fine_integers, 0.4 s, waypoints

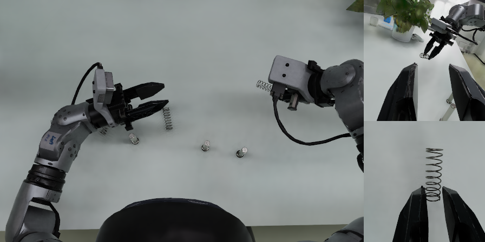R 323 -190 89, 23 41 -88, 95 -31 10, 16. L 290 46 156, 28 -95 13, -91 -23 34, 32. Camera 99 7 718, 24 0 -97, 0 -100 0
32293,-19022,8893,-23008,-17063,-6500,1642,29030,4627,15599,14018,-7033,12201,3205

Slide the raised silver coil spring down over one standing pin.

30672,-7042,13526,-20655,-17985,-11579,0,29025,4612,15615,14022,-7024,12199,3208
